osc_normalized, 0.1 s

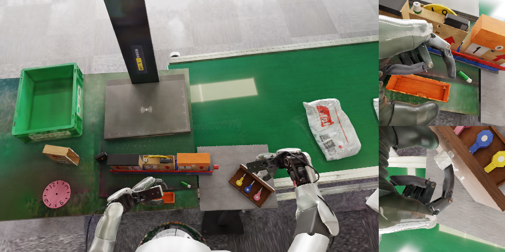R 400 -351 103, -61 14 -78, 72 51 -47, 19, tips 23 115 116, 23 140 119, 2 108 56, -15 114 66, -36 110 60. L 315 77 147, -32 -73 -60, -93 35 7, 35, tips 21 -112 124, 23 -156 127, 2 -109 60, -15 -115 69, -37 -114 64. Camera 73 -34 1300, 43 -1 -90, -3 -100 -1

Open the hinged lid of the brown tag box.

[0.006, -0.008, 0.001, 0.016, 0.023, 0.002, 1.00, 0.000, 0.000, 0.000, 0.000, 0.000, 0.000, 0.000, 0.000, 0.000, 0.000, 0.000, 0.000, 0.000, 0.000, 0.000, 0.000, 0.000, 0.000, 0.000, 0.000, 0.000, 0.19, 0.000, 0.000, 0.000, 0.000, 0.000, 0.000, 0.000, 0.000, 0.000, 0.000, 0.000, 0.000, 0.000, 0.000, 0.000]
